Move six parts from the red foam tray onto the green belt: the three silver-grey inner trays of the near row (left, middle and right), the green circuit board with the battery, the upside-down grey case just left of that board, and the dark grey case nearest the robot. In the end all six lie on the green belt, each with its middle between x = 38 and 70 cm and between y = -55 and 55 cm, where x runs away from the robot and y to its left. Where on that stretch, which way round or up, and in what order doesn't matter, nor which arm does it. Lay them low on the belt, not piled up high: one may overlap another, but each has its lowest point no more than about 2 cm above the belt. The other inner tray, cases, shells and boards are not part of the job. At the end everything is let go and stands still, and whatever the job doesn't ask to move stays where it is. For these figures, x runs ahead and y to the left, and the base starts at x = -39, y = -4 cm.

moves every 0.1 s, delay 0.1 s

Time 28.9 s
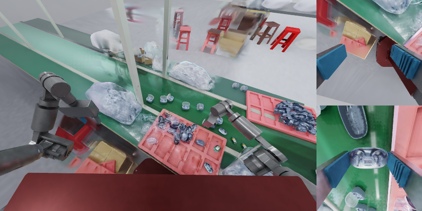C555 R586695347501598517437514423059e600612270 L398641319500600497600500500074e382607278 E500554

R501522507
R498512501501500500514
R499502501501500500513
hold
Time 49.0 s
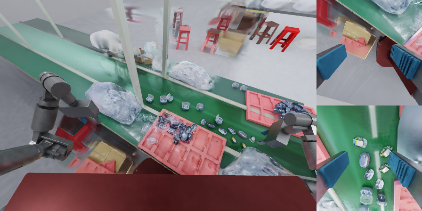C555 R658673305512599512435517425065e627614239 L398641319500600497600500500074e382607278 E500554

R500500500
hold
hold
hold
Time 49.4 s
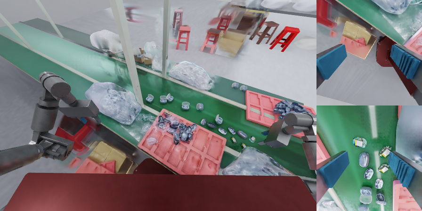C555 R658673305512599512436517425065e628614239 L398641319500600497600500500074e382607278 E500554

hold
hold
hold
hold
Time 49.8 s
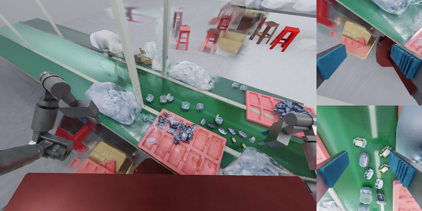C555 R658673305512599512435517425065e628614239 L398641319500600497600500500074e382607278 E500554

hold
hold
hold
hold
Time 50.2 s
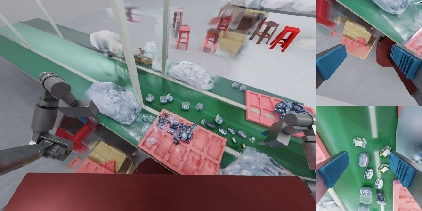C555 R658673305512599512435517425065e628614239 L398641319500600497600500500074e382607278 E500554

done
